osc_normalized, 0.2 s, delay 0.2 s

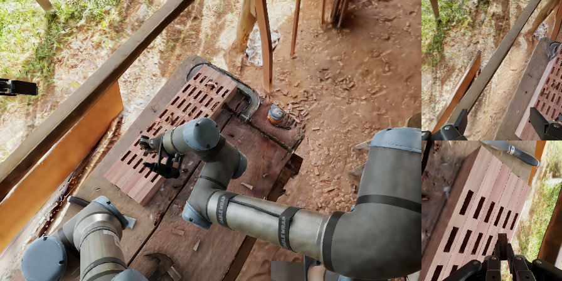R 339 199 146, 12 57 -81, 6 81 58, 14. L 371 467 413, 45 -1 -89, 2 -100 2, 88. Camera 41 0 1004, 37 1 -93, 7 -100 2

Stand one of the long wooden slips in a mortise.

[0.052, 0.049, -0.033, -0.049, -0.244, 0.213, 0.99, 0.000, 0.000, 0.000, 0.000, 0.000, 0.000, -1.00]
